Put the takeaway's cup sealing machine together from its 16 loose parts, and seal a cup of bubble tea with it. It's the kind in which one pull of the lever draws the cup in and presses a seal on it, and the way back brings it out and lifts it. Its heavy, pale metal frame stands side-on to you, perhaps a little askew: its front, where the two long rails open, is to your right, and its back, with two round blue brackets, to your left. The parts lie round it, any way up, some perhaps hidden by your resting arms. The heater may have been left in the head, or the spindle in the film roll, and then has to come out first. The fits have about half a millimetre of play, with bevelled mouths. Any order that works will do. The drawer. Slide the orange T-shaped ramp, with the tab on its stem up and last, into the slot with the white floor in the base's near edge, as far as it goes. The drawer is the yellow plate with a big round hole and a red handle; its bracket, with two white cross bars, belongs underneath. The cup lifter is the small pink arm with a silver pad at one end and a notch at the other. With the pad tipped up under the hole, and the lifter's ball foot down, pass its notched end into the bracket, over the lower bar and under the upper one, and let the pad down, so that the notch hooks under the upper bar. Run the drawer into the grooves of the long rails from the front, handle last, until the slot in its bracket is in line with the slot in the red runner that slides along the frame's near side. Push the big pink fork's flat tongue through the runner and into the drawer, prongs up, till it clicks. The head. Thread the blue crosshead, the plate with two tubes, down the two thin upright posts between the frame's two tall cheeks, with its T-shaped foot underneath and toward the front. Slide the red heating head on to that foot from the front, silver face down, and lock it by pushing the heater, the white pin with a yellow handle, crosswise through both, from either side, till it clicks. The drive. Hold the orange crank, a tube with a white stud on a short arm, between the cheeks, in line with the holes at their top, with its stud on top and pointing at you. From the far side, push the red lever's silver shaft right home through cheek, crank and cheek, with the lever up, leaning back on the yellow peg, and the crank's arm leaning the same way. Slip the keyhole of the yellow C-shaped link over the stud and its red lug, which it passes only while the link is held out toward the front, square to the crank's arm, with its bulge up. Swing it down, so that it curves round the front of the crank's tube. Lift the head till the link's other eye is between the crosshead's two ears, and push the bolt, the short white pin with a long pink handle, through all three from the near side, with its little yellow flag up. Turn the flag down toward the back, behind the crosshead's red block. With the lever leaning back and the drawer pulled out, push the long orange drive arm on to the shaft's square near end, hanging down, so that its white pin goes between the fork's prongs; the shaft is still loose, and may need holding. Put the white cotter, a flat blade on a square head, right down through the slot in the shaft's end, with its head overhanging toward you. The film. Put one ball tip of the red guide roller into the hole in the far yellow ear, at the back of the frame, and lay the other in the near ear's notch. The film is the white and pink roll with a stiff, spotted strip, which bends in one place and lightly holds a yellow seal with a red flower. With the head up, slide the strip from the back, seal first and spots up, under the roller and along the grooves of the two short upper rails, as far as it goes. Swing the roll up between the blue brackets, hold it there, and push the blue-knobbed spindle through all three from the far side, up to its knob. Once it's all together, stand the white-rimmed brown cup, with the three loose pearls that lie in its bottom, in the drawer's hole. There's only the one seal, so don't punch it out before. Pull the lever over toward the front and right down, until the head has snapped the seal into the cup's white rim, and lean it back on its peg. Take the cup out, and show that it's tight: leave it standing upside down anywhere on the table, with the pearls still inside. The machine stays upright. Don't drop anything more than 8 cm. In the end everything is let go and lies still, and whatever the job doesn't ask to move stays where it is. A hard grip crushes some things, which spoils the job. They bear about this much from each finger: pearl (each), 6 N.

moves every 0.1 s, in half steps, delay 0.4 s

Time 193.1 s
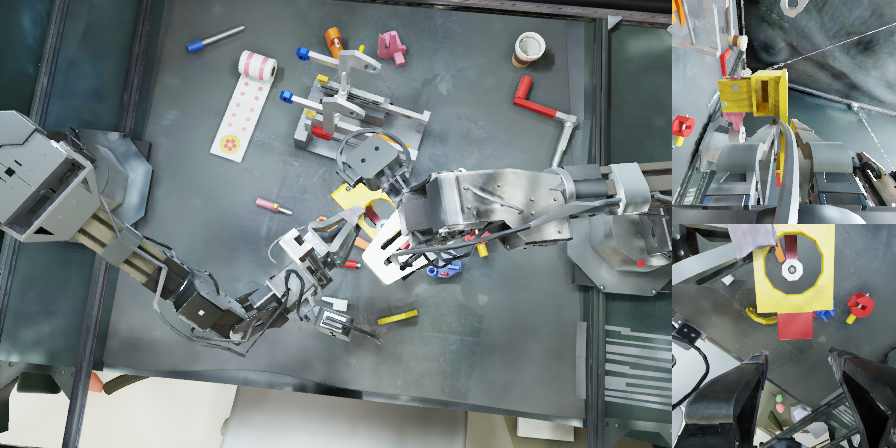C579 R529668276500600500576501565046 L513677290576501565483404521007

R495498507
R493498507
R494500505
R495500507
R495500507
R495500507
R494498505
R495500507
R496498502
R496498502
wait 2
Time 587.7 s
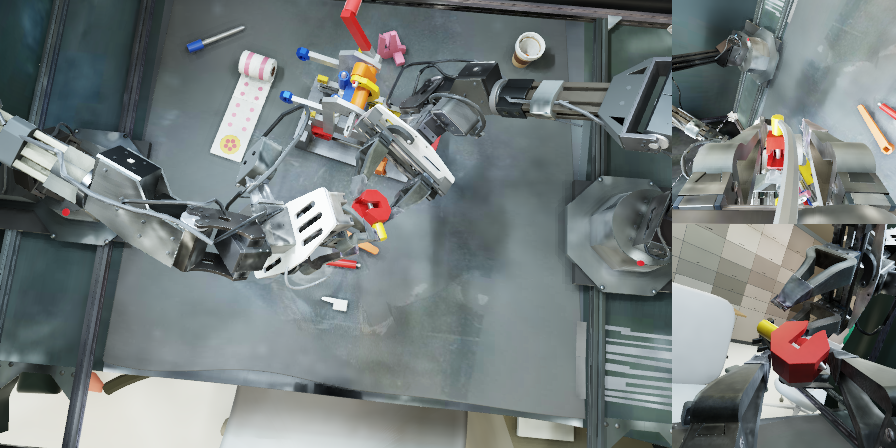C579 R512662287453466418427463557042 L513657276576564513441575471029

R500496496 L517508508
R500496498 L517508506
L517508508
L517508508
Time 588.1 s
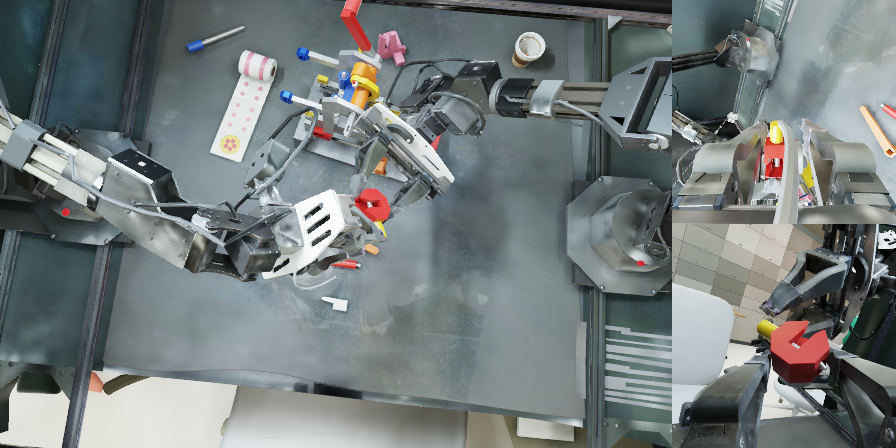C579 R512661287453466418427462557042 L515658277576564513441576471029

L519510508
L517506508
L511504509
L507502507
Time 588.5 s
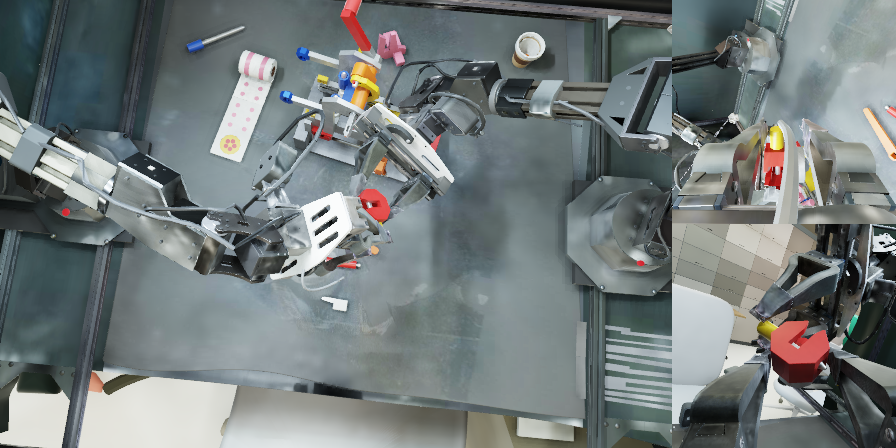C579 R512661287453466418427462557042 L517660277576563513442576472029

L505500510
L505500508
L505500510
L505500508
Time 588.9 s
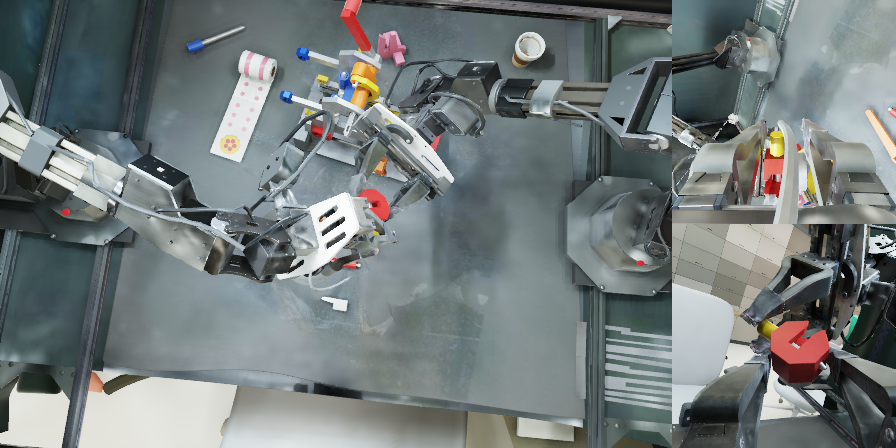C579 R512661286453466418427462557042 L518661277576563513442576472029

L505500508
L505502510
L505502508
L505500508
L503500506
L502498504
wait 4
